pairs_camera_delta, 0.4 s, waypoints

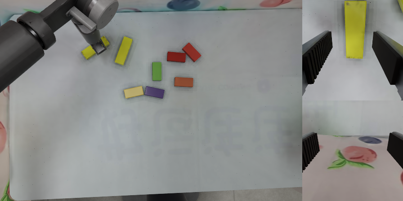R 465 -52 427, -1 2 100, -5 -100 2, 75. L -178 -179 684, -12 4 99, 59 81 3, 49. Camera 737, 3 -5 -100

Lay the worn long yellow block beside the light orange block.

R: position x=+0 y=+0 z=+0 rotation rx=+0.0 ry=+0.0 rz=-0.1 | L: position x=+1 y=+4 z=+38 rotation rx=+0.2 ry=+0.2 rz=+0.5 grip=+3
